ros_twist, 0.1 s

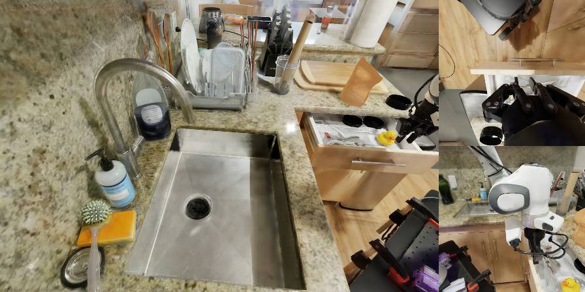R 344 -277 179, 5 -5 -100, 65 76 0, 36. Camera 264 627 680, 59 -43 -68, -58 -82 2

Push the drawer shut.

twist: {linear: {x: -0.095, y: 0.226, z: -0.061}, angular: {x: 0.06, y: 0.07, z: -0.03}}
gripper: {position: 0.011}
